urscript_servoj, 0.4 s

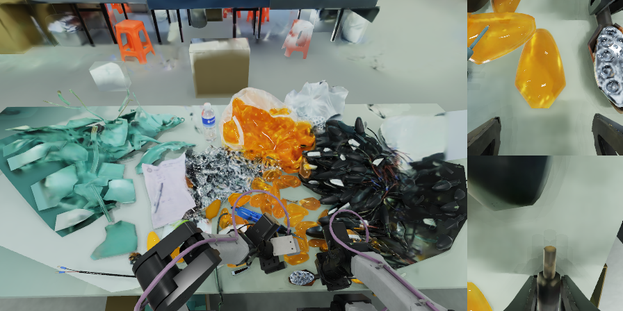R joints 1 61 19 -46 -1 84, 126 -224 20, 5 2 -100, -99 -12 -5, 15. L joints -50 97 39 2 22 28, 183 -93 48, 4 -65 -76, -100 -8 1, 64. Camera -62 75 827, 67 -2 -74, -2 -100 0
servoj([0.0195, 1.0582, 0.3339, -0.7946, -0.0196, 1.4678]) # right
rq_move(212) # right
servoj([-0.8790, 1.6951, 0.6890, 0.0398, 0.3889, 0.4808]) # left
rq_move(73) # left

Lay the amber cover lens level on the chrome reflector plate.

rq_move(222) # right
servoj([-0.8838, 1.7450, 0.7342, 0.0255, 0.3919, 0.5035]) # left
rq_move(74) # left
